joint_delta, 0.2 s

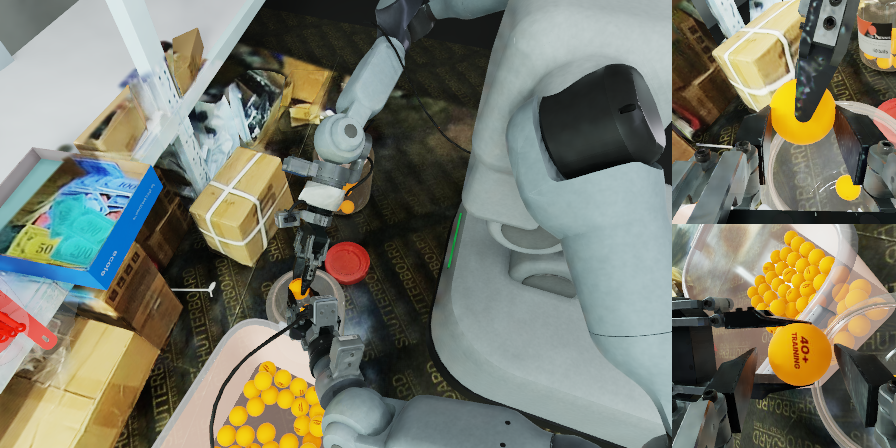R joints -7 72 -65 96 109 -20 17, 314 263 299, 0 79 -61, 57 -50 -65, 53. L joints 109 -42 -44 -100 -18 -29 39, 312 269 293, 61 -71 -35, -79 -54 -29, 37. Camera 129 578 1023, 19 -54 -82, -94 -33 0

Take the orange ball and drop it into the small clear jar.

R497506497491496502496493 L500500500500500500500495
